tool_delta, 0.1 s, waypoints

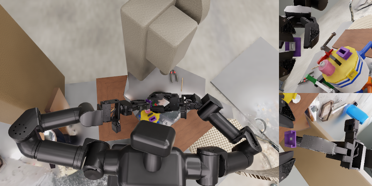R 65 1023 291, -98 21 2, -14 -70 70, 48. L 46 1015 284, 82 49 29, -57 64 52, 18. Camera 1302, 1 95 32, 100 -1 0

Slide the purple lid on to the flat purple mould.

R500500484500500501501 L500500500500500499482
